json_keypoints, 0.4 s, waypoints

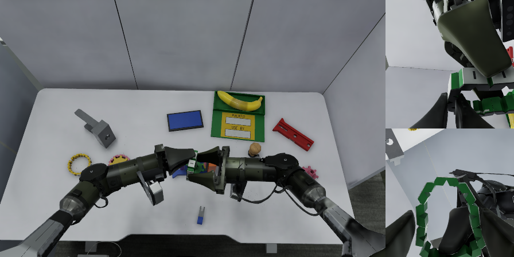R 253 16 285, 9 97 -23, -90 17 39, 63. L 268 31 322, 34 -94 -6, -12 3 -99, 8. Camera 17 27 952, 46 0 -89, 3 -100 2
{"right": {"points": [242.2, -100.2, 312.7, 289.8, 9.1, 269.2, 215.2, 23.3, 301.6]}, "left": {"points": [227.4, 143.1, 329.5, 266.8, 30.9, 308.1, 270.0, 30.2, 335.5]}}

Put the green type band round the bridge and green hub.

{"right": {"points": [241.6, -100.5, 313.2, 289.2, 9.1, 271.2, 215.7, 23.0, 302.5]}, "left": {"points": [227.6, 142.9, 329.5, 266.3, 30.9, 301.8, 271.0, 29.9, 342.1]}}
